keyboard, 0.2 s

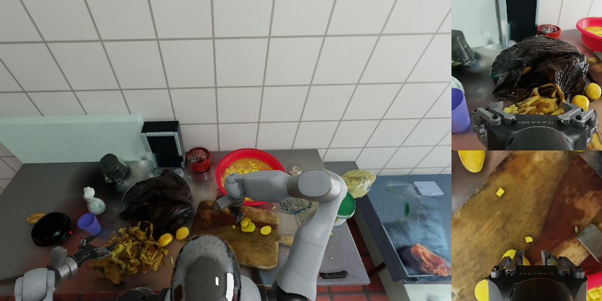R 33 1073 522, -1 100 1, -54 -1 84, 32. L -520 989 397, 28 59 76, 94 -2 -33, 102. Camera 1173, -1 74 68, 100 1 0

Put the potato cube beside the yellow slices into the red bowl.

R> a3 f18 s4
